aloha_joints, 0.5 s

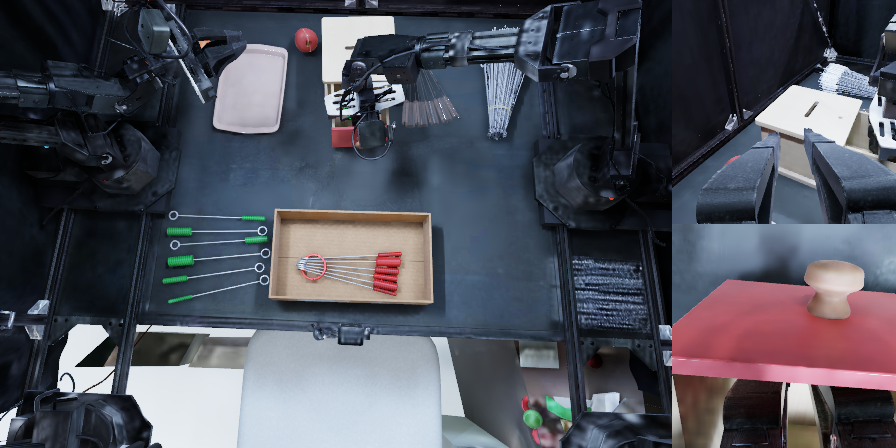R joints -14 32 -6 3 66 -117, 113 -17 25, -6 -4 -100, -20 98 -2, 4. L joints 31 -37 80 -5 -42 4, 163 213 220, 54 -84 -4, -84 -54 1, 16. Camera -312 20 831, 25 2 -97, 4 -100 -1
[0.534, -0.643, 1.396, -0.089, -0.730, 0.062, 0.24, -0.252, 0.556, -0.110, 0.057, 1.154, -2.051, 0.05]

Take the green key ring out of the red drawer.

[0.534, -0.643, 1.396, -0.089, -0.730, 0.062, 0.26, -0.254, 0.523, -0.141, 0.053, 1.228, -2.047, 0.00]
